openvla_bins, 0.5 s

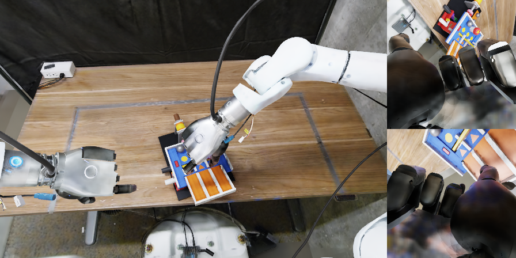R 21 101 671, -1 52 85, 96 -24 16, 43, tips -21 -139 240, -20 -192 242, 3 -143 142, 23 -147 143, 40 -148 124. L -189 135 548, -10 30 95, 94 -29 19, 71, tips -52 128 234, -53 210 234, -19 151 138, 1 153 133, 18 163 120. Camera 875, 0 -55 -83

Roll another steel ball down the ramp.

132 86 148 135 135 139 126 128 128 128 128 128 128 128 128 128 128 128 128 128 128 128 128 128 128 128 128 128 199 128 128 128 128 128 128 128 128 128 128 128 128 128 128 128
